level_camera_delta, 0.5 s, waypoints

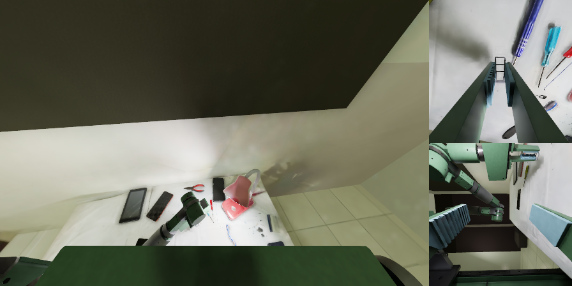R 57 623 41, -98 1 20, 1 100 0, 86. L -98 730 204, 0 100 1, 82 0 57, 13. Base. Camera 777, 0 66 75, 100 0 0

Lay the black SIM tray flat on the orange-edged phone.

R500500500500500500500 L383499544499564501494 B500500500
